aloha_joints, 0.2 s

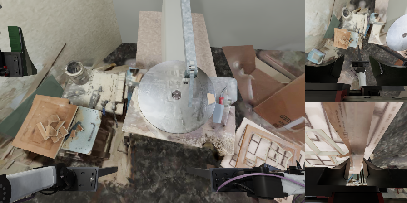R joints -90 169 65 15 2 23, 6 -566 95, -4 -4 -100, -92 40 3, 41. L joints 11 85 111 -87 6 10, 275 352 733, 49 0 -87, -2 -100 -1, 87. Camera 61 16 1135, 31 -1 -95, 1 -100 1
[0.194, 1.485, 1.939, -1.523, 0.099, 0.183, 1.00, -1.570, 2.942, 1.135, 0.270, 0.041, 0.410, 0.47]

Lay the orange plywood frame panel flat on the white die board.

[0.194, 1.485, 1.939, -1.523, 0.099, 0.183, 1.00, -1.580, 2.993, 1.169, 0.314, 0.037, 0.410, 0.00]
